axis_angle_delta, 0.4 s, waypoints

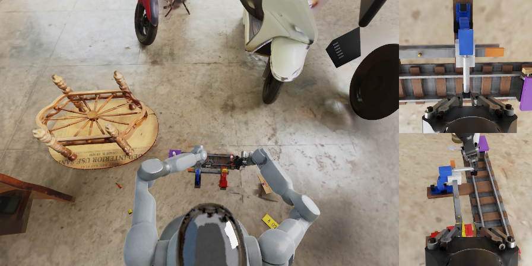R 509 -159 192, 10 57 -82, 99 -17 0, 20. L 577 39 126, 27 1 -96, 5 100 2, 14. Camera 46 17 1541, 47 1 -88, 0 -100 -1

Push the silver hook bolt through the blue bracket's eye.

right position: 0.0 0.0 0.1; rotation: 0.05 0.73 0.68 0.1; gripper: 2.0
left position: -0.8 -0.2 -0.1; rotation: -0.46 0.80 -0.38 0.4; gripper: 0.0
